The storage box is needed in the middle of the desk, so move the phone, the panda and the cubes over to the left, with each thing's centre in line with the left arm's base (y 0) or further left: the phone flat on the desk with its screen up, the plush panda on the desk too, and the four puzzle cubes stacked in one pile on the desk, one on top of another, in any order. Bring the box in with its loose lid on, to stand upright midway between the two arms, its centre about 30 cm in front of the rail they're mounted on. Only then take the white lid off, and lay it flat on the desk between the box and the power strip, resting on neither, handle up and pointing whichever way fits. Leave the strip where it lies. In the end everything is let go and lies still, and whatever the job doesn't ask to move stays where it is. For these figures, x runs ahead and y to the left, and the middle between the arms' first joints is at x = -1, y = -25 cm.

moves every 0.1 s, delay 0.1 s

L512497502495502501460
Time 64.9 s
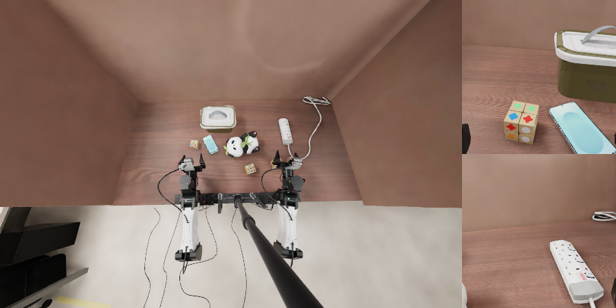C573 R582675307509503600599509491096 L445683306494516598599493508097

L524493504489505503460
L542482508481507505470
L550462512480507507489
L556454516478506507495
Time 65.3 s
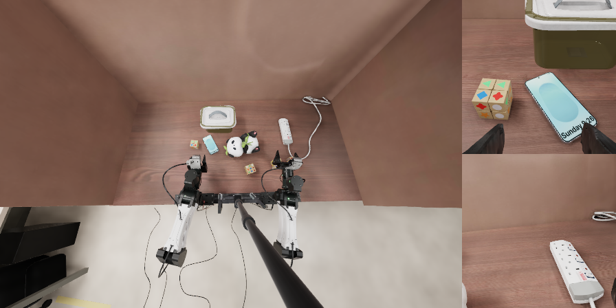C573 R582675307509503600599509491096 L458687306506538592600499494050

L556455518478504507500
L560455520478504505500
L565455521478505503500
L569458521478507501500
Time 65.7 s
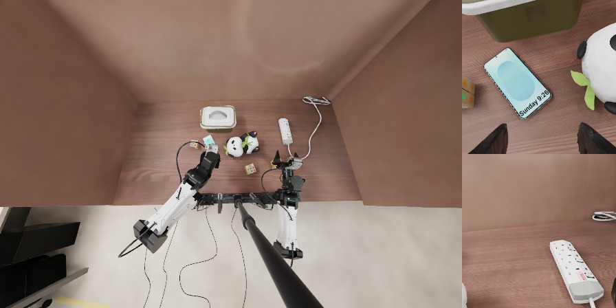C573 R582675307509503600599509491096 L478680309507572569597511479047

L574461520477508499500
L577466518475510498500
L579472517473512498500
L573483515473513498500
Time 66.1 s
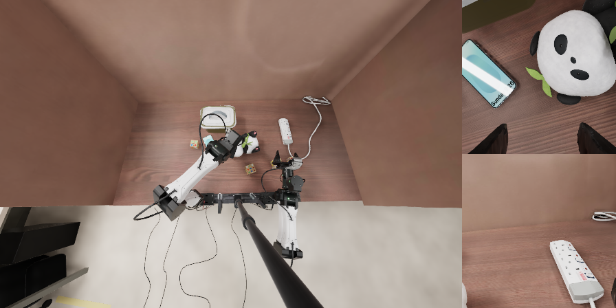C573 R582675307509503600599509491096 L498671315502592540593512466047

L568492514473513497500
L549509510483510495500
L535521509494507493500
L517512502499504494500
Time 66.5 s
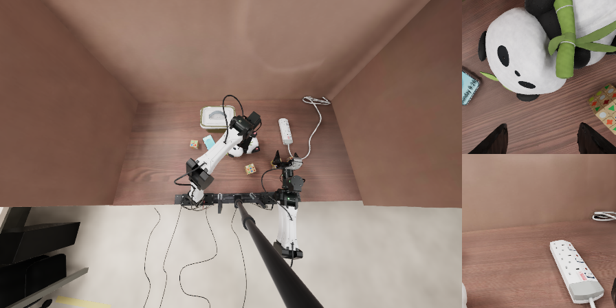C573 R582675307509503600599509491096 L515673320502599513590504457047

L508505498499503497500
L506499497500503498500
L506497499500502498500
L505497499
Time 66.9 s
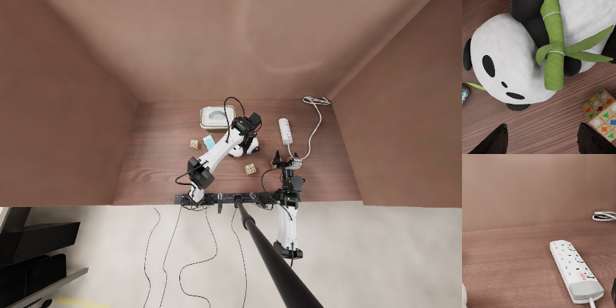C573 R582675307509503600599509491096 L517676320505599512589501455047

L505497499
L505497499
L504497500
L504497500
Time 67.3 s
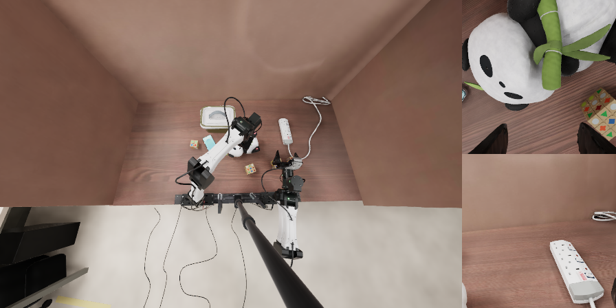C573 R582675307509503600599509491096 L518676320505599511589500454047

L503497501
L502497501
L502497502
L501497502
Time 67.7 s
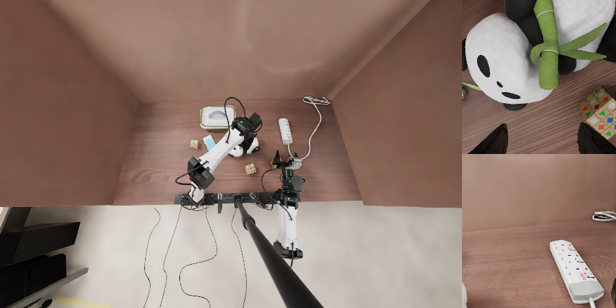C573 R582675307509503600599509491096 L518676320506599511589500454047

L501498501
hold
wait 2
L504512501
L508523503499500501500
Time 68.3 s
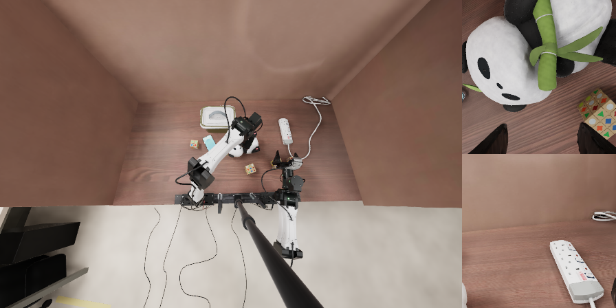C573 R582675307509503600599509491096 L519675320507599512589499454047

L507538502498499502500
L503552500496499505500
L498551498495499505500
L495544497495498505500
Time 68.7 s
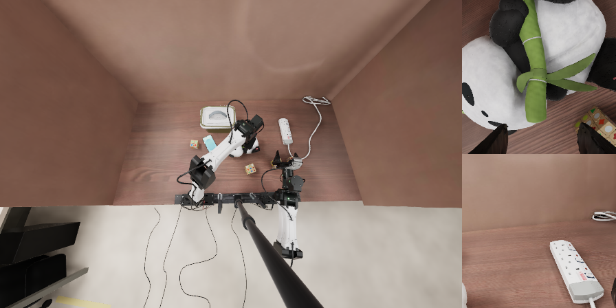C573 R582675307509503600599509491096 L523683323510598515588499452047

L493533497496498504500
L493528498497498503500
L492520497497498503500
L491514496497498503500
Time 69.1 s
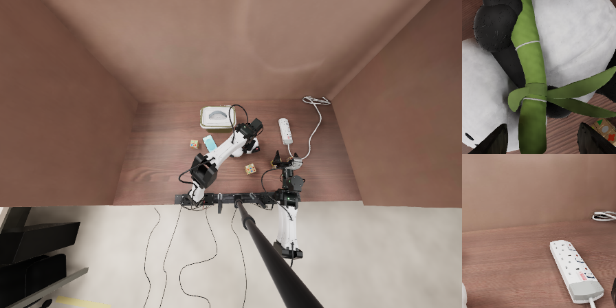C573 R582675307509503600599509491096 L524690324509599514588499452047

L492511497497498502500
L492511497497498503500
L492511497497498503500
L492511497497498502500
L492511497497498502500
L492511497497498503500
L493509498498498502500
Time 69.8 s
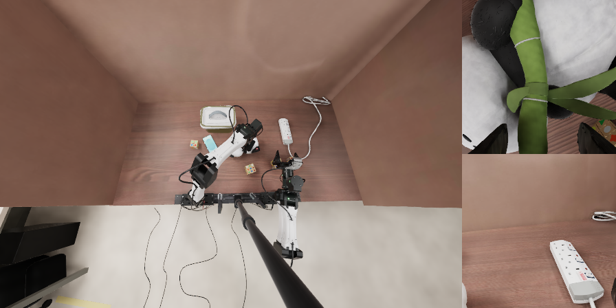C573 R582675307509503600599509491096 L523691323508599513588499452047

L495507499
L496505499
L498501501
hold
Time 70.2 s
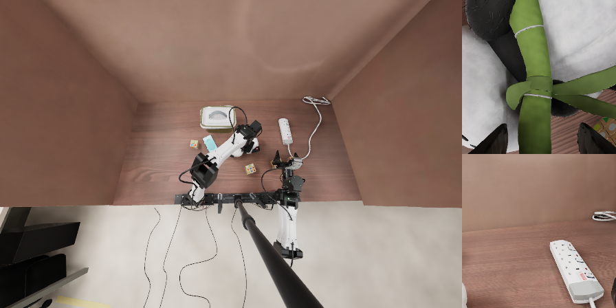C573 R582675307509503600599509491096 L522693322507599512588500453047

hold
L499500501500500500460
L499500501500500500460
L500500500500500500476
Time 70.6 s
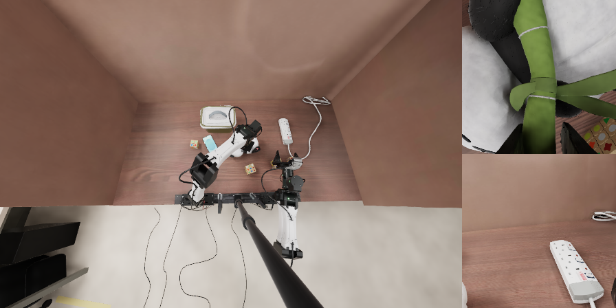C573 R582675307509503600599509491096 L522693322507599512588499453021

L500500500500500500484
L500500500500500500484
L500500500500500500484
L501480501502499499490
L501461502504497497490
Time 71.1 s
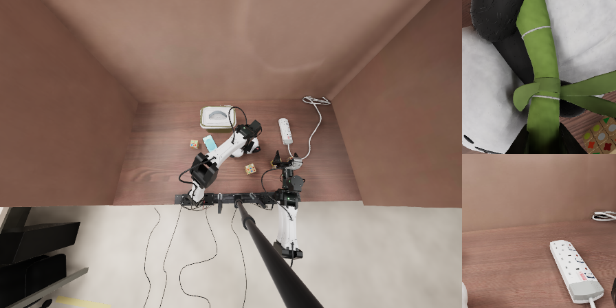C573 R582675307509503600599509491096 L522693322507599511588499453017

L496437503505491496490
L494419508508485494490
L479415509510479493490
L464420509510474493490
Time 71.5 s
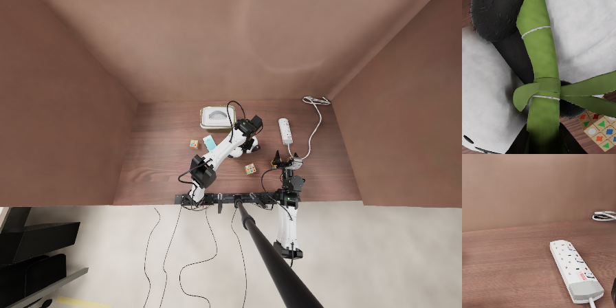C573 R582675307509503600599509491096 L519679320505599509592499461016

L442435505509472495490
L431440502511472495490
L422451499511474496490
L416467493507476498490
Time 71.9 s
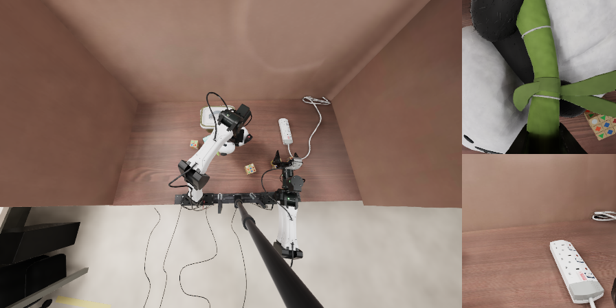C573 R582675307509503600599509491096 L502664322504599514599497489016

L415483493504478501490
L417492493502481502490
L419496492502483502490
L420498492503486502490
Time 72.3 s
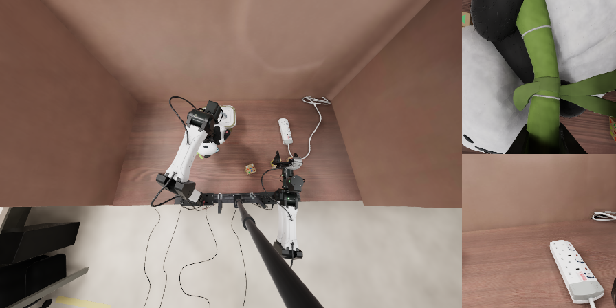C573 R582675307509503600599509491096 L473662321500599514598498518016

L421498492504488502490
L422499491503489502490
L423500491503490501490
L425501491502490501490
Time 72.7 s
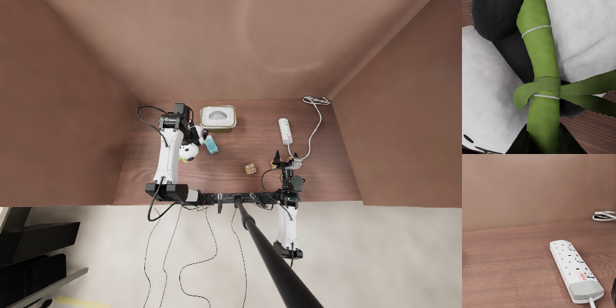C573 R582675307509503600599509491096 L444665319495599512592500540016

L426502492503491501490
L428505493502491501490
L429513494501492500490
L430520496499492500490
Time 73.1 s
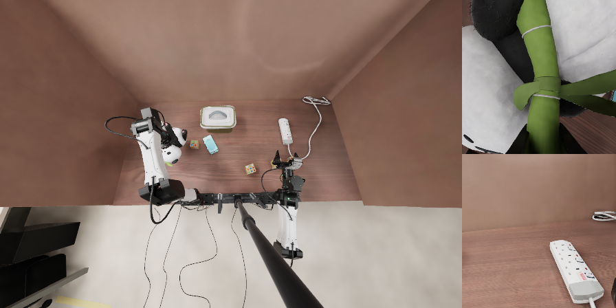C573 R582675307509503600599509491096 L417668316492599512582499557016

L436523498500493500490
L442523499501493500490
L451527500502495500490
L457533500502496500490
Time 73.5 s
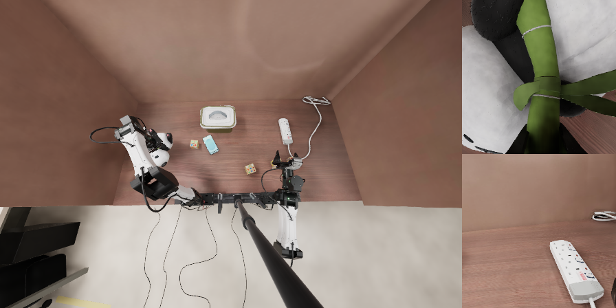C573 R582675307509503600599509491096 L394679314491599509572500569016

L474533500501499500490
L489531499
L499522501
L501514502
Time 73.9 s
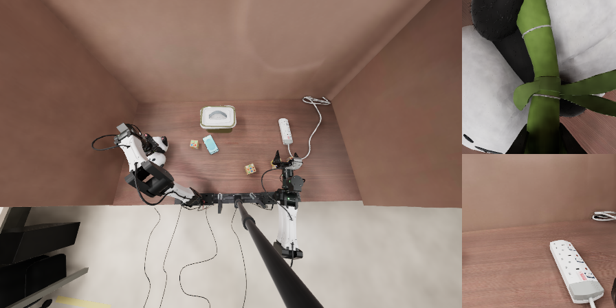C573 R582675307509503600599509491096 L384691314491599509568500573016

L501506503
L501501503
L501498503
L501498503
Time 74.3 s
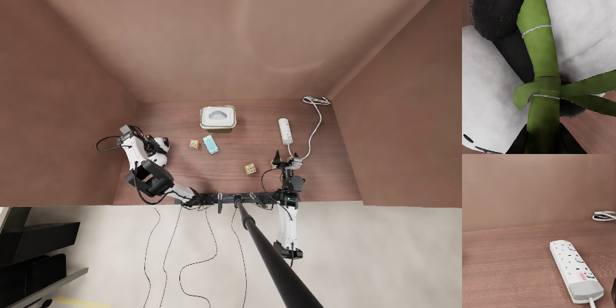C573 R582675307509503600599509491096 L384694314491599509569499572016

L501498503
L501498502
L500498502
L500498501
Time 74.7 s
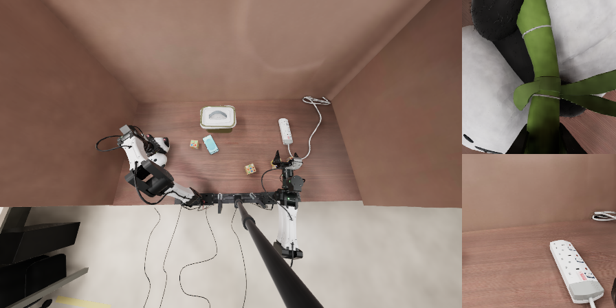C573 R582675307509503600599509491096 L384694314491599510570499571016

L500498501
L500498501
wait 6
L499498500500499500533
L499498500500499500533
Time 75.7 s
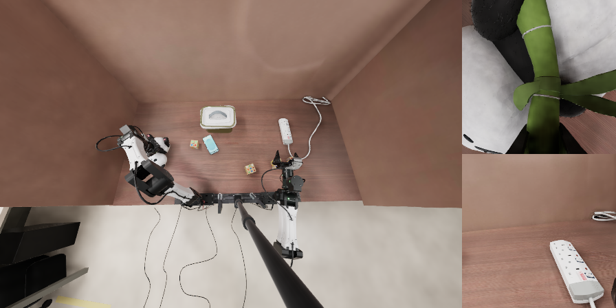C573 R582675307509503600599509491096 L385694314491599510571499571020

L499498501500499500523
L499498501
hold
hold
L503480498501499501500
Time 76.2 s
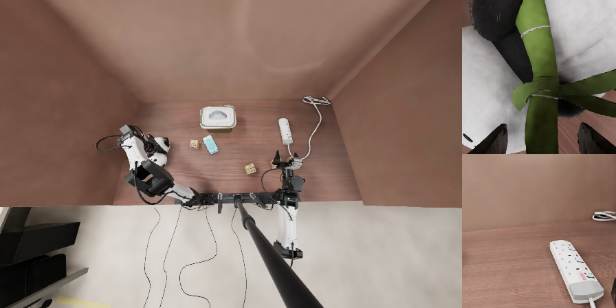C573 R582675307509503600599509491096 L384694314491599510571499571048

L507463495502499502500
L520455494504501504500
L532451495506503506500
L555464500508505507540
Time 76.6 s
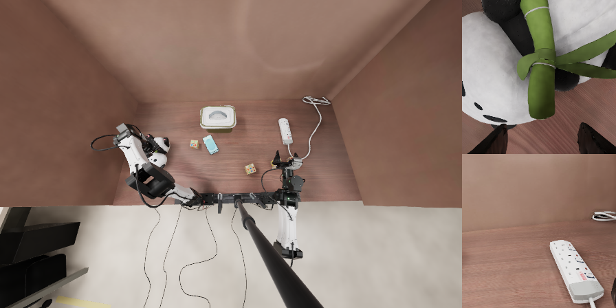C573 R582675307509503600599509491096 L388685312492599510571499571048

L571483504508506507540
L582502502505506505529
L582510500504504504511
L579513499504502504505
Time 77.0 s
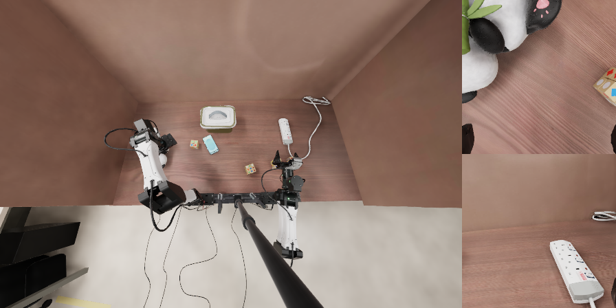C573 R582675307509503600599509491096 L412677315487597522579497561094

L577513499505500505500
L575513499505499506500
L573515499505498506500
L571516500506498507500
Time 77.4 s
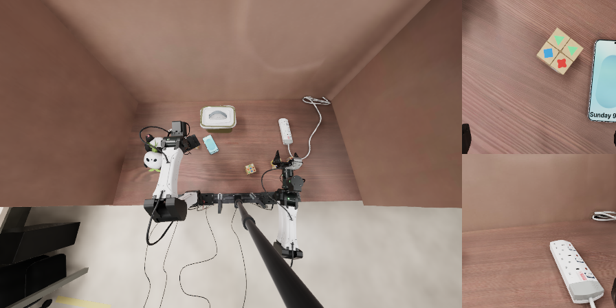C573 R582675307509503600599509491096 L442680317486594530586496551096

L569517502507497508500
L561525507507498509500
L554536511507498510500
L524541512504496509500
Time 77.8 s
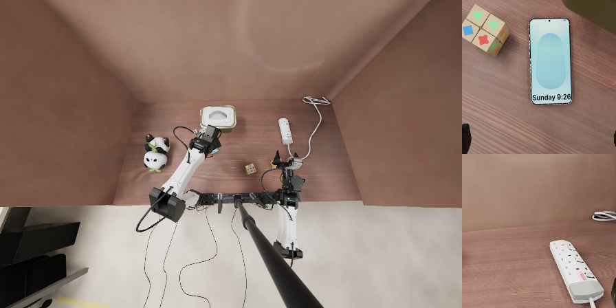C573 R582675307509503600599509491096 L469683321485590540590495544096

L498543509501495507500
L485531503499495506500
L485520497498496506500
L488513495498497506500
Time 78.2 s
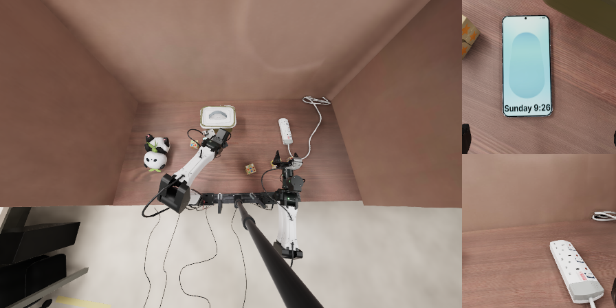C573 R582675307509503600599509491096 L475692325482588543589496545096

L490511496498498505500
L490512496498498505500
L490512495498498505500
L492510496498498504500
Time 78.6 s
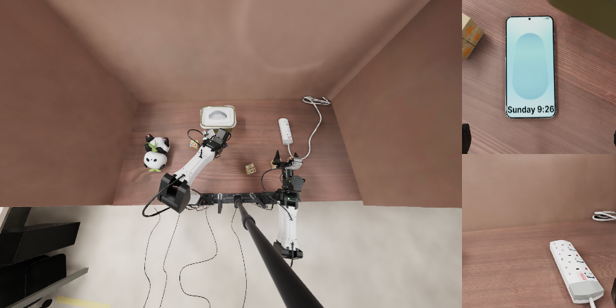C573 R582675307509503600599509491096 L474693325480588543589498545096

L494505498
L497502499
L498501499
hold
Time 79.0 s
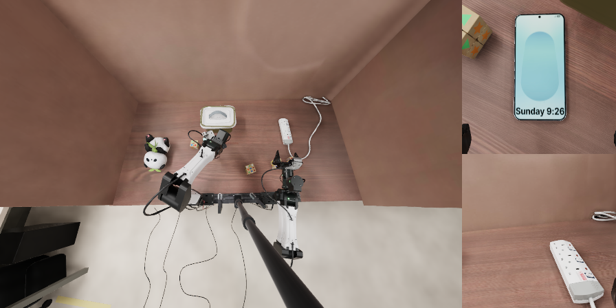C573 R582675307509503600599509491096 L472695324477588541588501547096

hold
hold
L498508505
L496517510
L491532516
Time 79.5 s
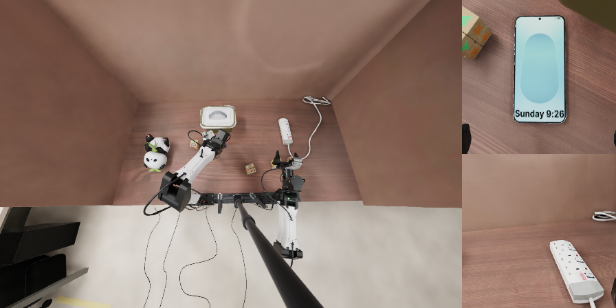C573 R582675307509503600599509491096 L472696325477588542588500548096

L488543519
L488546518497503501500
L490545516496504501500
L495535512496505500500
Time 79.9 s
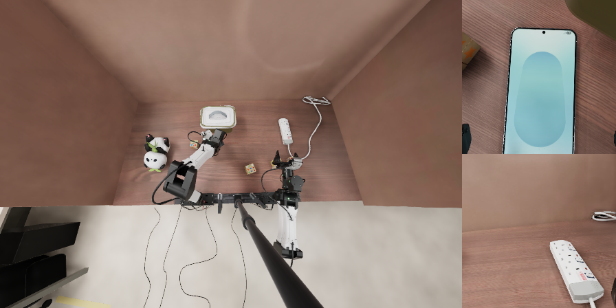C573 R582675307509503600599509491096 L467709333475587543586499551096

L497528509496505500500
L500521506497505500500
L501518506497505499500
L502512502497504499500
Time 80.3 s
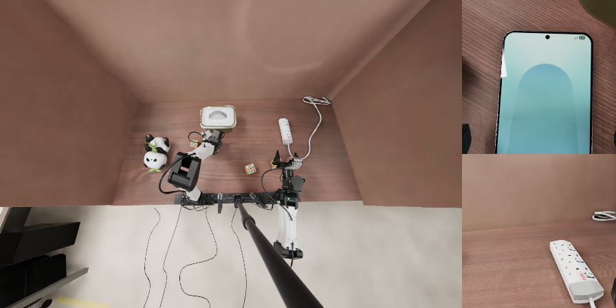C573 R582675307509503600599509491096 L464718337475587542586500551096

L503507500497504499500
L505503500498504499500
L505502501499504499500
L505502501499504499500
L505502500499504499500
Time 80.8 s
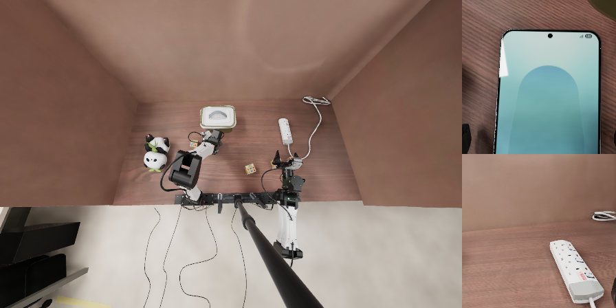C573 R582675307509503600599509491096 L464720337475587542587501550096

L504502499498503499500
L503502500
L502501500
hold
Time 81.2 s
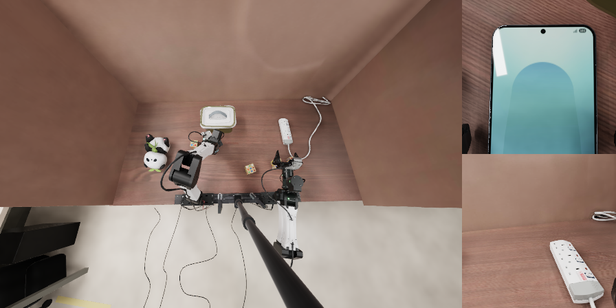C573 R582675307509503600599509491096 L465721337477588541588501548096

L501498501
L501498501
hold
L501498501
L501499501
L501499501
L501498501
hold
L500499501501500499460
L500499502501500499460
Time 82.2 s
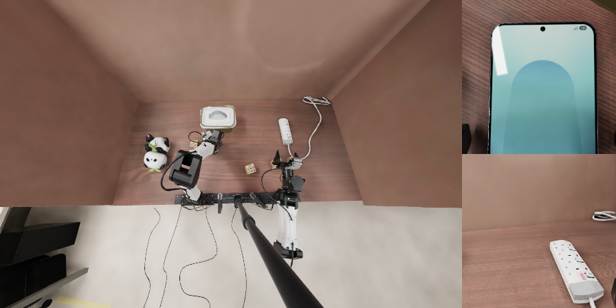C573 R582675307509503600599509491096 L465721337477589540588501547086

L500499501501500500477
L500499501501500500483
L500499501501500500483
L500499501501500500483
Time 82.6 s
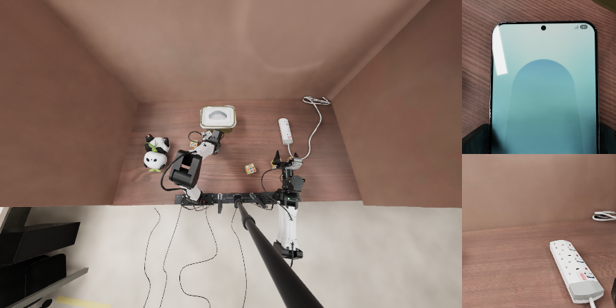C573 R582675307509503600599509491096 L465721337477589540588501547070

L504482498502500500490
L508465494503499500490
L511446490505499499490
L518431494509499498490
L521418493512498497490
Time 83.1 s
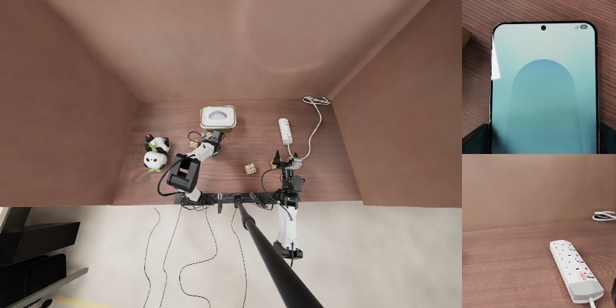C573 R582675307509503600599509491096 L466715330476591535589506546070

L520415489512497497490
L502424492510498498490
L486434499510499498490
L456460508508502499490
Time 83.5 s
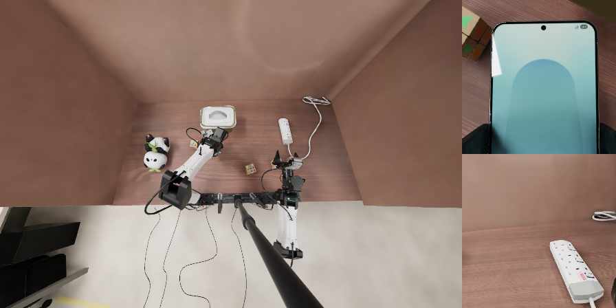C573 R582675307509503600599509491096 L470694325479590538590502544070

L433482514505505500490
L423494524503509502490
L426502527499515504490
L440504540498519503490
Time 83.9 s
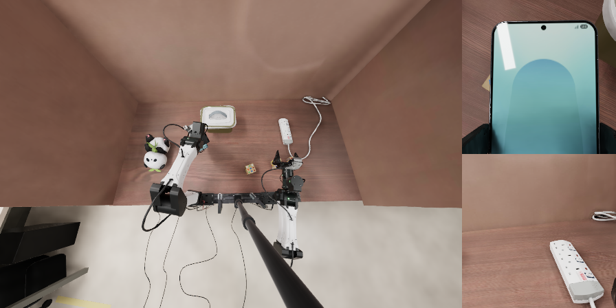C573 R582675307509503600599509491096 L447687332480587545588496547070

L449508551497520503490
L462507566499520501490
L470504573501518501490
L478518567502515500490
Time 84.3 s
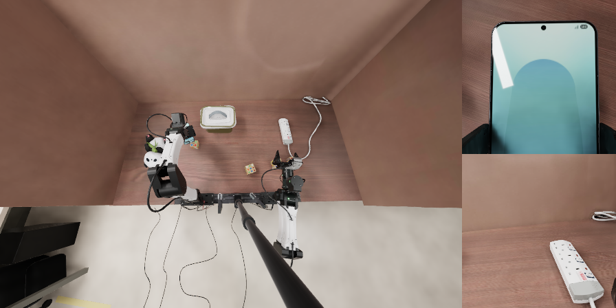C573 R582675307509503600599509491096 L428693348484589542593500536070

L484532557503513500490
L490548537501509499490
L494555524501506499490
L497546513501504499490
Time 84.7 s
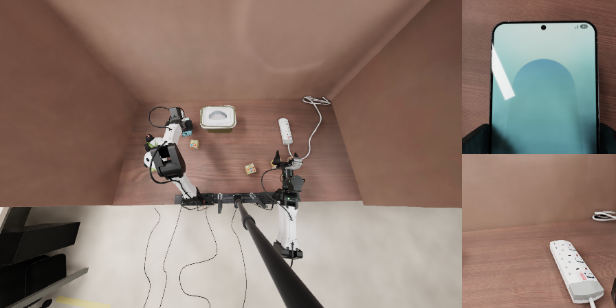C573 R582675307509503600599509491096 L422707365489589545597500525070

L500539504
L501531496
L501525496
L501516496
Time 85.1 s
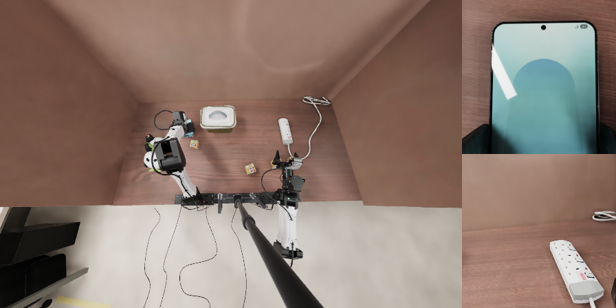C573 R582675307509503600599509491096 L421718368490588546597499523070

L501510497
L501507497
L501507497
L501506497
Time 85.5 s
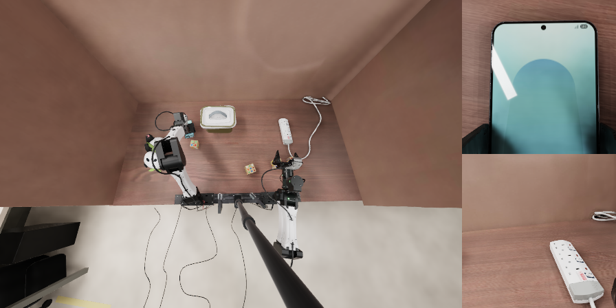C573 R582675307509503600599509491096 L421720367490588546597499523070

L500504498
L500502499
hold
L500502499
L500502499
L500502499
L500502499
L500502499
hold
L500502499
hold
L500501499499500500525
